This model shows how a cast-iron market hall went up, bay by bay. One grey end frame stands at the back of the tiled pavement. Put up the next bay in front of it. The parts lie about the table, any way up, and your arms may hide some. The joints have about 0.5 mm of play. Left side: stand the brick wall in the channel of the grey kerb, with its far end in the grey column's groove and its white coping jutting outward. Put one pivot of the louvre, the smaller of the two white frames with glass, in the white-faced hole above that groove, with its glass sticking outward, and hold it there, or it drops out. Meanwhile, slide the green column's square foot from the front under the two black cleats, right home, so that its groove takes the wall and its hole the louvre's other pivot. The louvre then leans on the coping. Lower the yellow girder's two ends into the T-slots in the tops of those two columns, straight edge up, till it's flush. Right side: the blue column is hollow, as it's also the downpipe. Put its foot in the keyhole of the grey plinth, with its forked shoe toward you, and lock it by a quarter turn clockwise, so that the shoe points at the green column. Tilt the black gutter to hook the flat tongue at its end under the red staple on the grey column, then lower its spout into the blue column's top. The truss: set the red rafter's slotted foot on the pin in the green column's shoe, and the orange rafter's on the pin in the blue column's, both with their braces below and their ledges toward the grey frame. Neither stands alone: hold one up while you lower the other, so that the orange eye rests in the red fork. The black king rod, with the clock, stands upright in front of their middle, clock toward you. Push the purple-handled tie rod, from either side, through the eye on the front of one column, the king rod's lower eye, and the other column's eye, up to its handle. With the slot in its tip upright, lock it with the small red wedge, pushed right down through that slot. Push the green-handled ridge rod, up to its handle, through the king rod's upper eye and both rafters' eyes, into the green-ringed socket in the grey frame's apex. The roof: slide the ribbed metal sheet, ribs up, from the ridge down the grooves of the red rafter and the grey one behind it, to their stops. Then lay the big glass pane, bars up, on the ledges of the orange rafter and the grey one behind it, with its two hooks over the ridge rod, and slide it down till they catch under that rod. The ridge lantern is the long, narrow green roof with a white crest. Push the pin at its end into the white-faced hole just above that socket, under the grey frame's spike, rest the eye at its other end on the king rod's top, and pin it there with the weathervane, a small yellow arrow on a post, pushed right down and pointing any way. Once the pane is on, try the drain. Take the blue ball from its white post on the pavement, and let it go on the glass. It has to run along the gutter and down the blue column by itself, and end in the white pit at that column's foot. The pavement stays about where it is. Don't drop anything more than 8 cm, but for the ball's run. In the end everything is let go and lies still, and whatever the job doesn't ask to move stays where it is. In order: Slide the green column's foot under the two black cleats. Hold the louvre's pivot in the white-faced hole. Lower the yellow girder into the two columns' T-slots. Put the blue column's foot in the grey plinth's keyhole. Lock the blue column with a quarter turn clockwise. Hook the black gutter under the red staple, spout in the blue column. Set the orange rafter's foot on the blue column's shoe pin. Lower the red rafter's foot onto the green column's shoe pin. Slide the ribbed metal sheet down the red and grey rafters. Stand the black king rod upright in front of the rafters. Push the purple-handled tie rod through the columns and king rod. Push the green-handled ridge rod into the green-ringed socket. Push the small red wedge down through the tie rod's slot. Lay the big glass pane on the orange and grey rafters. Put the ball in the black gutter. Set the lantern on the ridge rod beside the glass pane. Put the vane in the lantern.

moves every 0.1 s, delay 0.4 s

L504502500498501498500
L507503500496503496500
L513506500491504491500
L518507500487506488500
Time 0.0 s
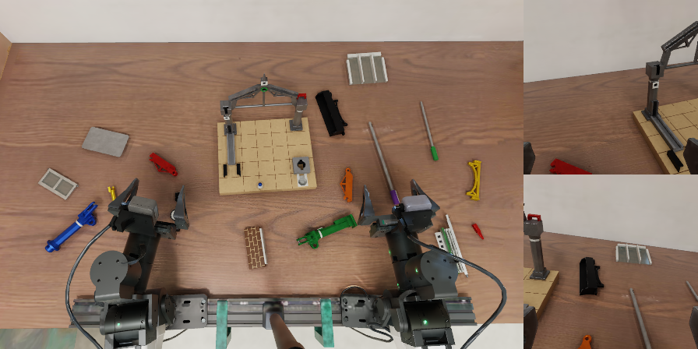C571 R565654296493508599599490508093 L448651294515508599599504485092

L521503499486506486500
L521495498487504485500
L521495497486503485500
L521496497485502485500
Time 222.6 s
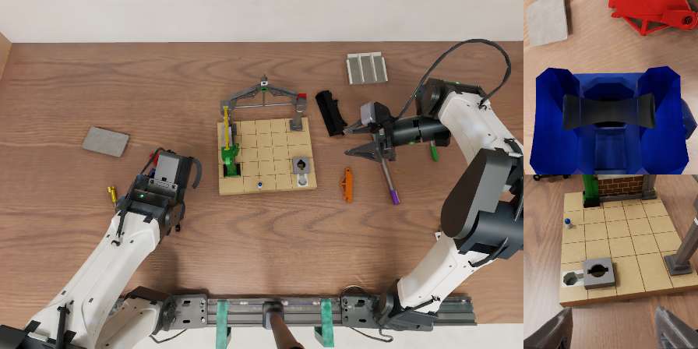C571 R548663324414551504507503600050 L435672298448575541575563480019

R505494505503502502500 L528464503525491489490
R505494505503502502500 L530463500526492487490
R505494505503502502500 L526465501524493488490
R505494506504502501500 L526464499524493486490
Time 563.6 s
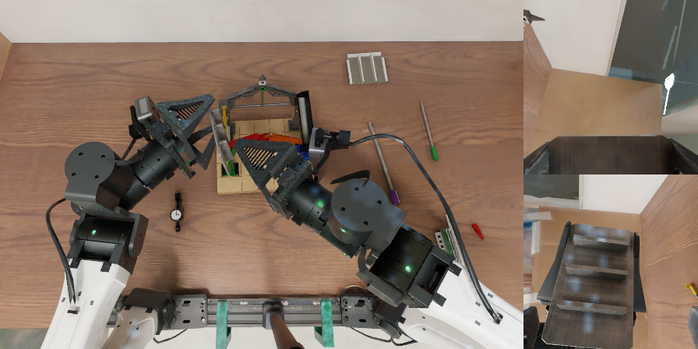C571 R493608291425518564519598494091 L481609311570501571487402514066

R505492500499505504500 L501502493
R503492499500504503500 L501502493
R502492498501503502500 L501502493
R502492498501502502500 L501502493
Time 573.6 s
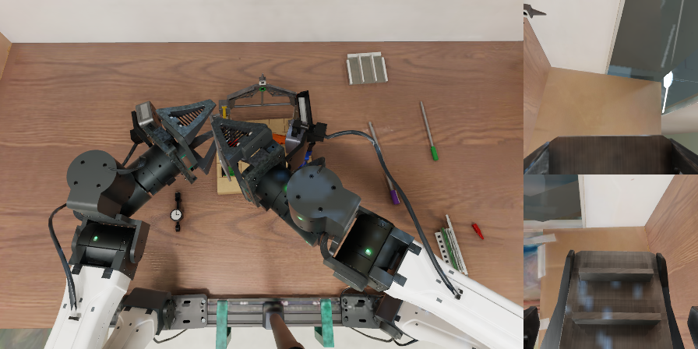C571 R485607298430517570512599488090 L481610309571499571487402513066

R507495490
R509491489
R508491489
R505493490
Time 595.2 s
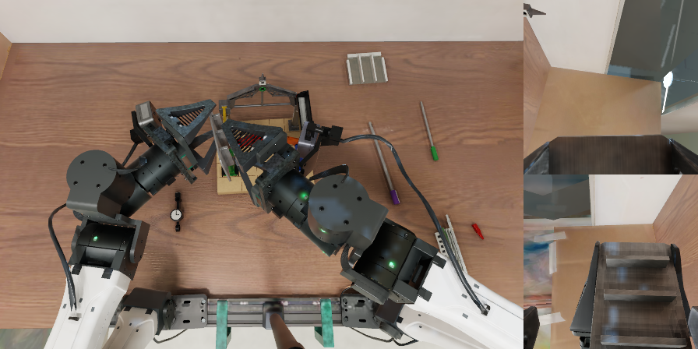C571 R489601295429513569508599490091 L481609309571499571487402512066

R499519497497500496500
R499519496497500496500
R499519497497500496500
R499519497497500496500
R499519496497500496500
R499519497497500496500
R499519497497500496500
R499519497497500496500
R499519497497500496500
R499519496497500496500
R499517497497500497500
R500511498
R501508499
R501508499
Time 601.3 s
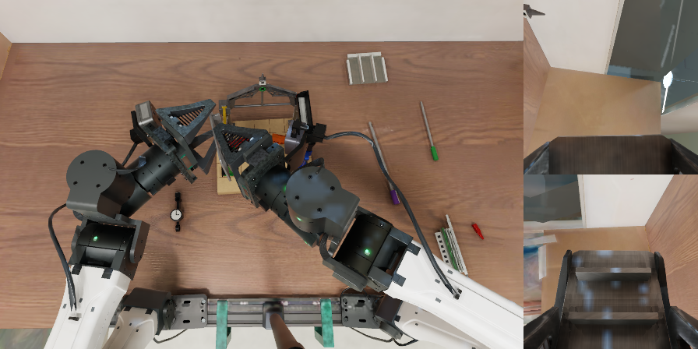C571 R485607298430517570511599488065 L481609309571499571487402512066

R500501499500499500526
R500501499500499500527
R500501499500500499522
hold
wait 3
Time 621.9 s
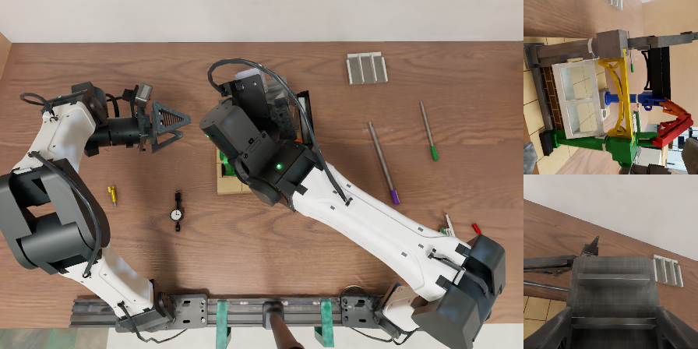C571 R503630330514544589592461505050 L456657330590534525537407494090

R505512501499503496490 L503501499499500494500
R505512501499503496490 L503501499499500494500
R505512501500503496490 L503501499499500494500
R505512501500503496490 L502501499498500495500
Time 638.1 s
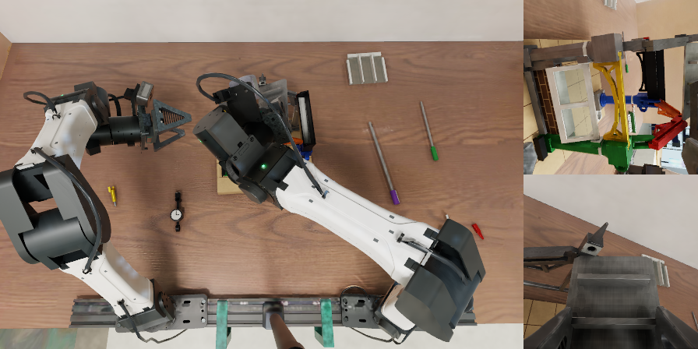C571 R503637333523539589587451500050 L457656331591532525535407493090

R504510503 L502502499498500495500
R505512504497500499490 L502502499498500495500
R505513502496500497490 L502502500499500495500
R505514501495499495490 L502502500499500495500
R503513500496499496490 L502502500499500495500
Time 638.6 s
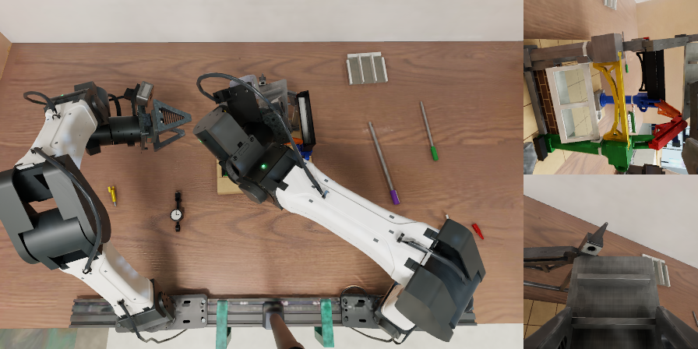C571 R503637333523539589587451499050 L457656331591532525535407493090

R501512500496499496490 L502502499498500495500
R501511501497500498490 L502502499498500495500
R501511502498500500490 L502502500499500495500
R502512503498501501490 L502502500499500495500
R503513504497501501490 L502502499498500495500
R503513503497501499490 L502502499498500495500
R502512501497500498490 L502502500499500495500
R502512502497500498490 L502502500499500495500
R502512502497500498490 L502502500499500495500
R502513502497500498490 L502502500499500495500
R502512502497500498490 L502502499498500495500
R502513502497500498490 L502502499498500495500
R502513502497500498490 L502502500499500495500
R502512502497500498490 L502502500499500495500
R502512502497500498490 L502501500499500495500
R502513502497500498490 L502502499498500495500
R502512502497500498490 L502502499498500495500
R502512502497500498490 L502502500499500495500
R502513502497500498490 L502502500499500495500
R502513502497500498490 L502502500499500495500
R507511501497500498490 L502502499498500495500
R511510501497501497490 L502502499498500495500
R512512501496501498490 L502502500499500495500
R512514500496502499490 L502502500499500495500
R510512499497501499490 L502502500499500495500
R508511498497501499490 L502502500499500495500
R508510500497500498490 L502502499498500495500
R508509502498500497490 L502502499498500495500
R509511503497500496490 L502502500499500495500
R510512504496500495490 L502502500499500495500
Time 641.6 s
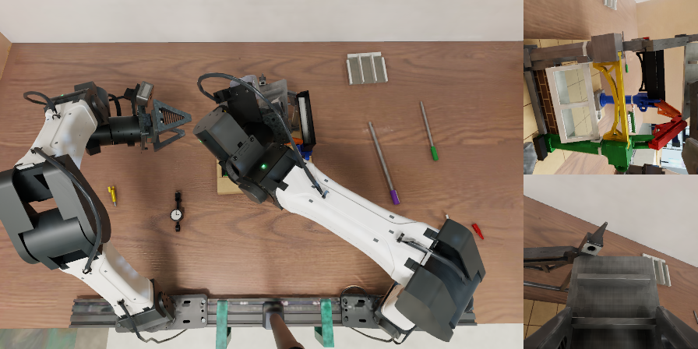C571 R503637333523539589588452499050 L457656331591532525535407493090

R510513502496500495490 L502502500499500495500
R509515500495500496490 L502502499498500495500
R508514499496501498490 L502502499498500495500
R506512498497501499490 L502502500499500495500
R506511500498501500490 L502502500499500495500
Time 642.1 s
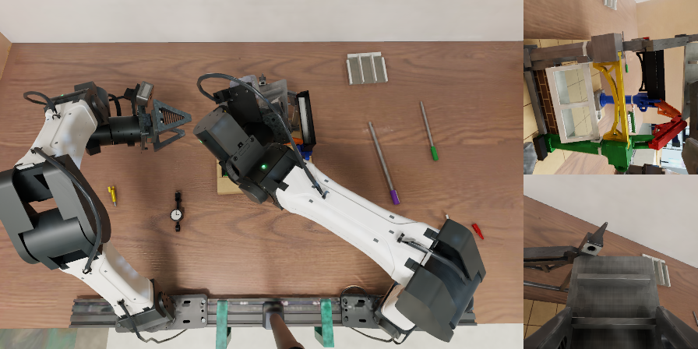C571 R503637333522539589587451499050 L457656331591532525535407493090

R506510502499502501490 L502502500499500495500
R507512503498501500490 L502502499498500495500
R508513504497501498490 L502502499498500495500
R508515502496500496490 L502502500499500495500
R507516500495499494490 L502502500499500495500
R505515499495499494490 L502502500499500495500
R504513498496499495490 L502502499498500495500
R503512500497500498490 L502502499498500495500
R503511502498501500490 L502502500499500495500
R505513503 L502502500499500495500
R506514504497502501490 L502502500499500495500
R506514502497501499490 L502502499498500495500
R505514501497500497490 L502502499498500495500
R505514501496500497490 L502502500499500495500
R505514501496500497490 L502502500499500495500
R505514501497500497490 L502502500499500495500
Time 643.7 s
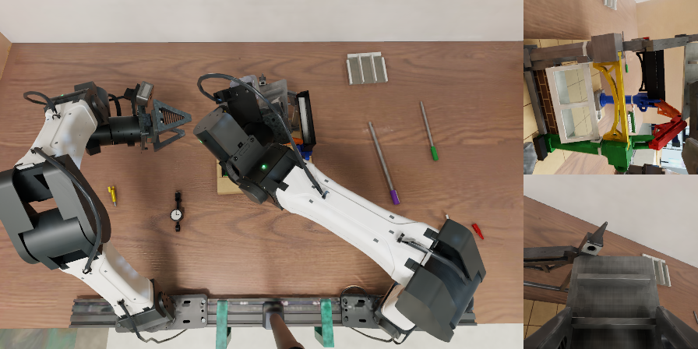C571 R503637333522539589588452499050 L457656331591532525535407493090

R505514501497500497490 L502502499498500495500
R505514501496500497490 L502502499498500495500
R505514501496500497490 L502502500499500495500
R505514501497500497490 L502502500499500495500
R505514501497500497490 L502502500499500495500
R505514501496500497490 L502502499498500495500
R505514501496500497490 L502502499498500495500
R505514501497500497490 L502502500499500495500
R505514501497500497490 L502502500499500495500
R505514501496500497490 L502502500499500495500
R507511502496500497490 L502502500498500495500
R509507503496501497490 L502502499498500495500
R510506503497502498490 L502502500499500495500
R511504503499503499490 L502502500499500495500
R511505503498502499490 L502502500499500495500
R511507502496501498490 L502502499498500495500
R510508502496500497490 L502502499498500495500
R508507503496499497490 L502502500499500495500
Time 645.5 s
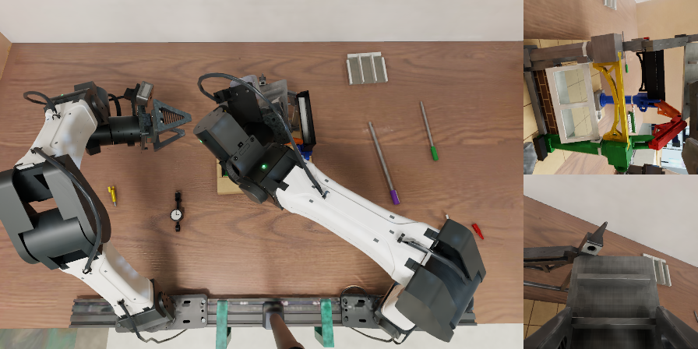C571 R503637333522540589588452499050 L457656331591532525535407493090

R509505503497499496490 L502502500499500495500
R511504504497499495490 L502502499498500495500
R513504503497501495490 L502502499498500495500
R515503502498502496490 L502502500499500495500
R515505502497502499490 L502502500499500495500
R515506501497502500490 L502502500499500495500
R513506502497502501490 L502502499499500495500
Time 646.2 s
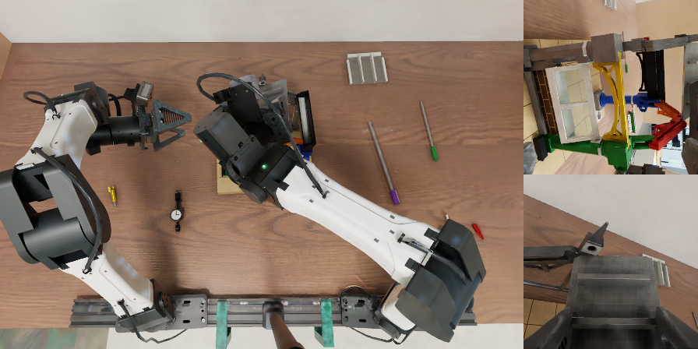C571 R503637333522540589587450500050 L457656331591532525535407493090

R512506502497501502490 L502502499498500495500
R512504503498502500490 L502502499498500495500
R513503503498502499490 L502502500499500495500
R513503503498502498490 L502502500499500495500
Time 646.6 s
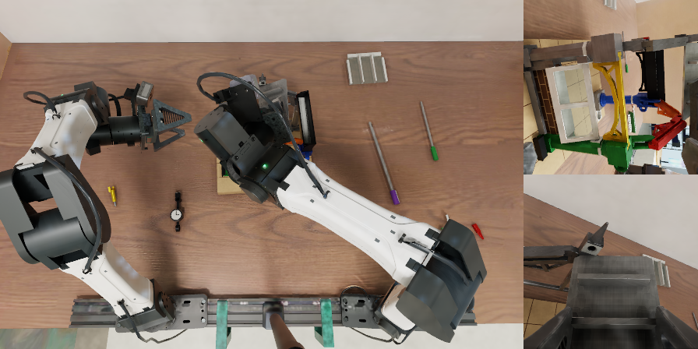C571 R503637333522540589587451501050 L457656331591532525535407493090

R514504502498502497490 L502502500499500495500
R514504502498502498490 L502502499498500495500
R514504502498502498490 L502502499498500495500
R514504502498502498490 L502502500499500495500
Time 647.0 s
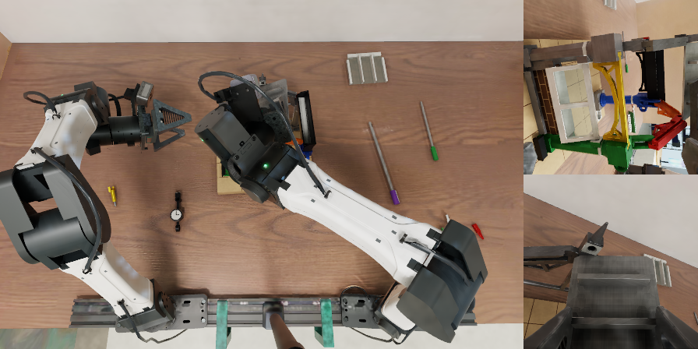C571 R503637333521540589587451501050 L457656331591532525535407493090

R514504502498502498490 L502502500499500495500
R514504502498502498490 L502502500499500495500
R514504502498502498490 L502502499498500495500
R513504502498502497490 L502502499498500495500
R513504502499503496490 L502502500499500495500
R511503502500503496490 L502502500499500495500
R511503502500503496490 L502502500499500495500
R511504502500503496490 L502502499498500495500
R512504502500503496490 L502502499498500495500
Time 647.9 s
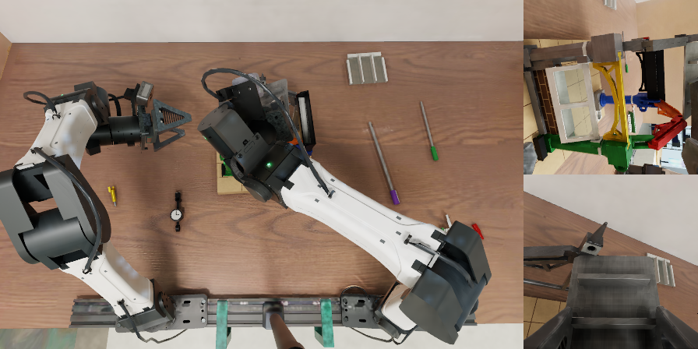C571 R504637333520542589588453503050 L457656331591532525535407493090

R512504501500503496490 L502502500499500495500
R512504501500504495490 L502502500499500495500
R512504501500504495490 L502502500499500495500
R511504502500504495490 L502502499498500495500
R511503502500504496490 L502502499498500495500
R511503502500504496490 L502502500499500495500
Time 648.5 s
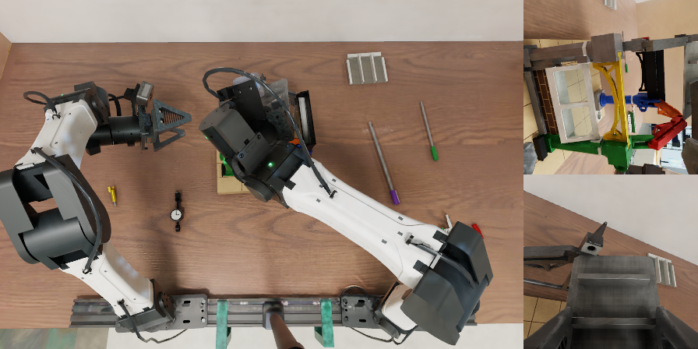C571 R504637333519542589589454503050 L457656331591532525535407493090

R511501501501504496490 L502502500499500495500
R512498501501504497490 L502502500499500495500
R511501501501504496490 L502502499498500495500
R511503502500504496490 L502502499498500495500
R511503502500504496490 L502502500499500495500
R511503502500504496490 L502502500499500495500
R511503502500504496490 L502502500499500495500
R511503502500504496490 L502502499498500495500
R511503502500504496490 L502502499498500495500
R511503502500504496490 L502502500499500495500
R510503502500504496490 L502502500499500495500
R510503502500504496490 L502502500499500495500
R510503502500504496490 L502502499498500495500
R510503502500504496490 L502502499498500495500
R510503502500504496490 L502502500499500495500
R510503502500504496490 L502502500499500495500
R510503502500504496490 L502502500499500495500
R510496502502503497490 L502502499498500495500
R509490502503503499490 L502502499498500495500
R510493502502504498490 L502502500499500495500
R510497502502504497490 L502502500499500495500
R510499502501504497490 L502502500499500495500
R510502502501504496490 L502502499498500495500
R510503502500504496490 L502502499498500495500
R510503502500504496490 L502502500499500495500
R510503502501504496490 L502502500499500495500
R510503502501504496490 L502502500499500495500
R510503502500504496490 L502502499498500495500
R510503502500504496490 L502502499498500495500
R510503502501504496490 L502502500499500495500
R510503502501504496490 L502502500499500495500
R510503502500504496490 L502502500499500495500
R510503502500504496490 L502502499498500495500
R510503502501504496490 L502502499498500495500
R510503502501504496490 L502502500499500495500
R510503502500504496490 L502502500499500495500
R510503502500504496490 L502502500499500495500
R509495502502504498490 L502502499498500495500
R509486502504503499490 L502502499498500495500
R509490502503504499490 L502502500499500495500
R509494502502504498490 L502502500499500495500
R509496502502504498490 L502502500499500495500
R509499502501504497490 L502502499498500495500
R510502502501504496490 L502502499498500495500
R510503502501504496490 L502502500499500495500
R510503502500504496490 L502502500499500495500
R510503502501504496490 L502502500499500495500
R510503502501504496490 L502502499498500495500
R510503502501504496490 L502502499498500495500
R510503502501504496490 L502502500499500495500
R510503502501504496490 L502502500499500495500
R510503502500504496490 L502502500499500495500
R510503502501504496490 L502502499498500495500
R509503502501504496490 L502502499498500495500
R510503502501504496490 L502502500499500495500
R509503502501504496490 L502502500499500495500
R509503502500504496490 L502502500499500495500
R509503502500504496490 L502502499498500495500
R507504502501504497490 L502502499498500495500
R505506502501504496490 L502502500499500495500
R505506502501504496490 L502502500499500495500
R505506502501504496490 L502502500499500495500
R505506502500504496490 L502502499498500495500
R505506502501504496490 L502502499498500495500
R505506502501504496490 L502502500499500495500
R505506502500504496490 L502502500499500495500
R505506502500504496490 L502502500499500495500
R505506502501504496490 L502502499498500495500
R505506502501503496490 L502502499498500495500
R505506502501503496490 L502502500499500495500
R505506502500503496490 L502502500499500495500
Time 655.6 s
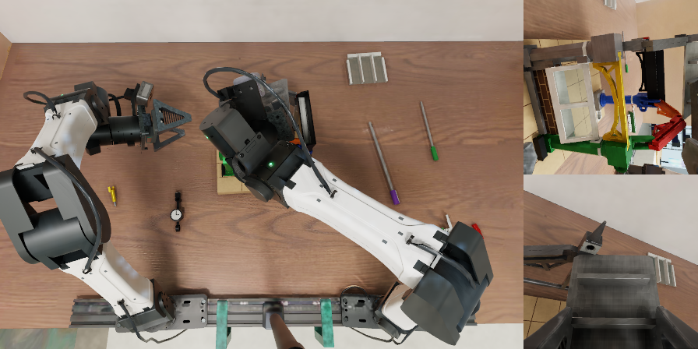C571 R504637333519543588589454503050 L457656331591532525535407493090

R505506502500503496490 L502502500499500495500
R505506502501503496490 L502502499498500495500
R505506502501503496490 L502502499498500495500
R505506502500503496490 L502502500499500495500
R505504502501503496490 L502502500499500495500
R504501503501503497490 L502502500499500495500
R504504502501503497490 L502502499498500495500
R505506502501503496490 L502502499498500495500
R505506502501503496490 L502502500499500495500
R505506502500503496490 L502502500499500495500
R505506502500503496490 L502502500499500495500
R505506502501503496490 L502502499498500495500
R505506502501503496490 L502502499498500495500
R505506502500503496490 L502502500499500495500
R505506502500503496490 L502502500499500495500
R505506502501503496490 L502502500499500495500
R505506502501503496490 L502502499498500495500
R505506502500503496490 L502502499498500495500
R505506502500503496490 L502502500499500495500
R505506502501503496490 L502502500499500495500
R505506502501503496490 L502502500499500495500
R504503502501503497490 L502502499498500495500
R503500503502503497490 L502502499498500495500
R504503503501503497490 L502502500499500495500
R505506502501503496490 L502502500499500495500
R505506502501503496490 L502502500499500495500
R505506502500503496490 L502502499498500495500
R505506502500503496490 L502502499498500495500
R505506502501503496490 L502502500499500495500
R505506502501503496490 L502502500499500495500
R505506502501503496490 L502502500499500495500
R505506502500503496490 L502502499498500495500
R505506502500503496490 L502502499498500495500
R505506502501503496490 L502502500499500495500
R505506502501503496490 L502502500499500495500
R505506502500503496490 L502502500499500495500
R505506502500503496490 L502502499498500495500
R505506502501503496490 L502502499498500495500
R505506502501503496490 L502502500499500495500
R504502503501503497490 L502502500499500495500
R503499503502503498490 L502502500499500495500
R504501503501503497490 L502502499498500495500
R505504502501503496490 L502502499498500495500
R505506502501503496490 L502502500499500495500
R505506502501503496490 L502502500499500495500
R505506502500503496490 L502502500499500495500
R505506502500503496490 L502502499498500495500
R505506502501503496490 L502502499498500495500
R505506502501503496490 L502502500499500495500
R505506502500503496490 L502502500499500495500
R505506502500503496490 L502502500499500495500
R505506502501503496490 L502502499498500495500
R505506502501503496490 L502502499498500495500
R505506502500503496490 L502502500499500495500
R505506502500503496490 L502502500499500495500
R505506502501503496490 L502502500499500495500
R505506502501503496490 L502502499499500495500
R503508501500503496490 L502502499498500495500
R501510500499503495490 L502502499498500495500
R499511500499503495490 L502502500499500495500
R499511500499503495490 L502502500499500495500
R499511500499503496490 L502502500499500495500
R500511500499503496490 L502502499498500495500
R500511500499502496490 L502502499498500495500
R500511500499502496490 L502502500499500495500
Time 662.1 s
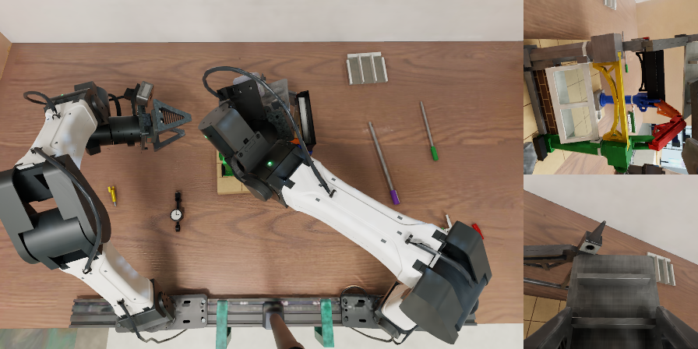C571 R504637333520543588588453502050 L457656331591532525535407493090

R500511501499502495490 L502502500499500495500
R500511501499502496490 L502502500499500495500
R500511501499502496490 L502502499498500495500
R500511501499502496490 L502502499498500495500
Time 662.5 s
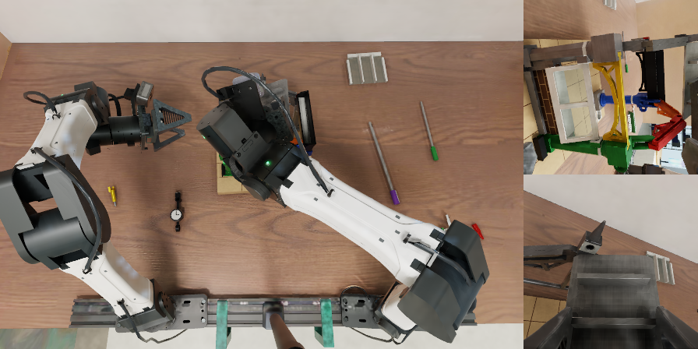C571 R504637333521543588588453502050 L457656331591532525535407493090

R500511500499502496490 L502502500499500495500
R500511501499502496490 L502502500499500495500
R500511501499502496490 L502502500499500495500
R500511501499502496490 L502502499498500495500
R500511501499502496490 L502502499498500495500
R500511501499502495490 L502502500499500495500
R499511502499502495490 L502502500499500495500
R498512503499502495490 L502502500499500495500
R499511502499501496490 L502502499498500495500
R500511501499501496490 L502502499498500495500
R500511501499501496490 L502502500499500495500
R500511501499501497490 L502502500499500495500
R500511501499501497490 L502502500499500495500
R500511501499501497490 L502502499498500495500
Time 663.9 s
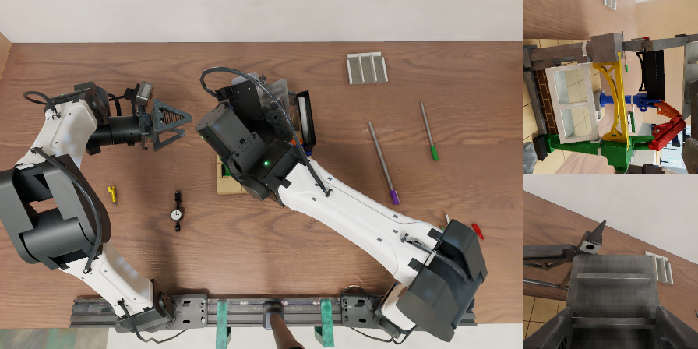C571 R504637333521542588588453501050 L457656331591532525535407493090

R500511500499501496490 L502502499498500495500
R500511501499501497490 L502502500499500495500
R500511501499501497490 L502502500499500495500
R500511501499501497490 L502502500499500495500
R500511501499501497490 L502502499498500495500
R500511501499501497490 L502502499498500495500
R500511501499501496490 L502502500499500495500
R500511501499501497490 L502502500499500495500
R500511501499501497490 L502502500499500495500
R499508501499501497490 L502502499498500495500
R499505502500501498490 L502502499498500495500
R499508501499501497490 L502502500499500495500
R500511501499501497490 L502502500499500495500
R500511501499501497490 L502502500499500495500
R500511500499501496490 L502502499498500495500
R500511501499501496490 L502502499498500495500
R500511501499501497490 L502502500499500495500
R500511501499501497490 L502502500499500495500
R500511501499501497490 L502502500499500495500
R500511501499501497490 L502502499498500495500
R500511501499501496490 L502502499498500495500
R501511501499501496490 L502502500499500495500
R500511501499501497490 L502502500499500495500
R500511501499501497490 L502502500499500495500
R500511501499501497490 L502502499498500495500
R500511501499501496490 L502502499498500495500
R500511500499501496490 L502502500499500495500
R499512501498502497490 L502502500499500495500
R497514501498502497490 L502502500499500495500
R495515501498502496490 L502502499498500495500
R494516501498502496490 L502502499498500495500
R493517502498502497490 L502502500499500495500
R492518502497501497490 L502502500499500495500
R492518502497500498490 L502502500499500495500
R493518502497500498490 L502502499499500495500
R493518502497499499490 L502502499498500495500
